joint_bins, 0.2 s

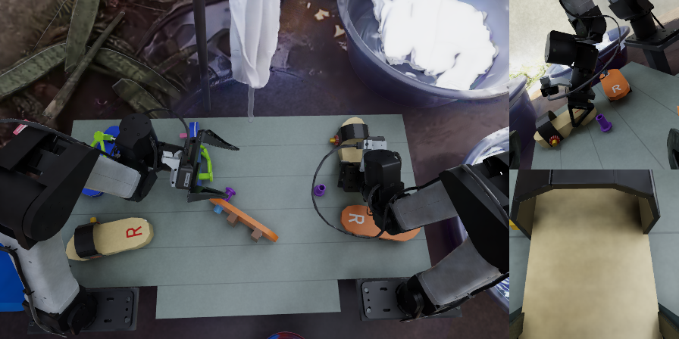R joints 16 107 18 42 11 12, 317 -282 104, 69 -1 -73, -2 -100 0, 70. L joints -24 122 41 73 82 37, 259 38 250, -27 -96 -2, -84 24 -48, 97. Camera 55 3 883, 31 -3 -95, -3 -100 2

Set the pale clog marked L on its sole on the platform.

128 129 128 131 128 127 94 129 127 128 125 127 131 255
